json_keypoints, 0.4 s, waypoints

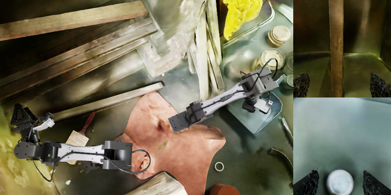R -77 -611 30, -37 -25 -90, -56 83 0, 52. L 260 403 521, 100 -5 0, 0 1 -100, 69. Camera -110 55 1513, 21 -10 -97, -41 -91 0
{"right": {"points": [-32.9, -580.9, 137.5, -56.6, -640.6, 30.0, -97.0, -581.0, 29.9]}, "left": {"points": [140.5, 409.2, 520.0, 260.5, 403.7, 476.2, 260.1, 403.2, 564.9]}}

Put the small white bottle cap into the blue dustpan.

{"right": {"points": [-35.0, -552.8, 211.7, -58.2, -608.3, 101.8, -98.7, -548.8, 103.9]}, "left": {"points": [140.6, 408.4, 520.3, 260.8, 403.1, 476.3, 260.1, 402.2, 565.8]}}
